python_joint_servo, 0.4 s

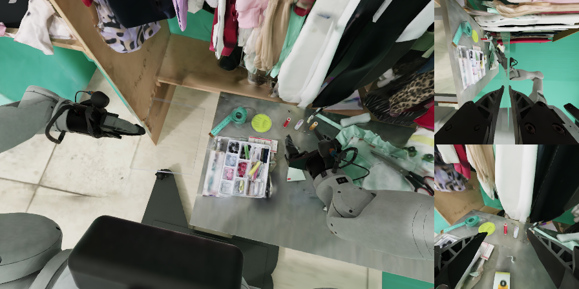R joints -147 37 88 -125 87 -40 -30, 416 -216 106, 82 32 -48, 37 -93 1, 82. L joints 63 -6 -27 -94 -103 53 -68, 291 194 201, 3 -100 -7, 0 -7 100, 14. Camera 105 -40 767, 32 7 -94, 23 -97 0
right.servo_j([-2.571, 0.653, 1.528, -2.190, 1.524, -0.691, -0.529])
right.gripper.move(0.082)
left.servo_j([1.099, -0.098, -0.469, -1.649, -1.803, 0.922, -1.188])
left.gripper.move(0.014)

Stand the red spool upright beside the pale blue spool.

left.servo_j([1.032, -0.330, -0.294, -1.550, -1.867, 0.779, -1.092])
left.gripper.move(0.000)
